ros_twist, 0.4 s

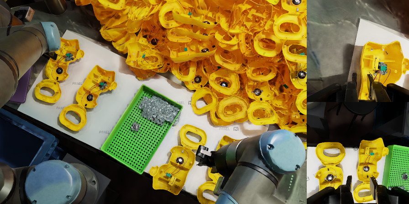R 238 -63 163, -8 24 -97, -11 96 25, 35. L 320 545 32, 18 -31 -93, 29 -89 35, 21. Camera 73 5 998, 27 16 -95, 50 -86 0

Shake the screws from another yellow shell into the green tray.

right_twist: {linear: {x: 0.122, y: -0.038, z: 0.240}, angular: {x: -0.22, y: -0.06, z: -0.12}}
right_gripper: {position: 0.087}
left_twist: {linear: {x: 0.001, y: 0.000, z: -0.001}, angular: {x: 0.01, y: 0.00, z: 0.02}}
left_gripper: {position: 0.000}
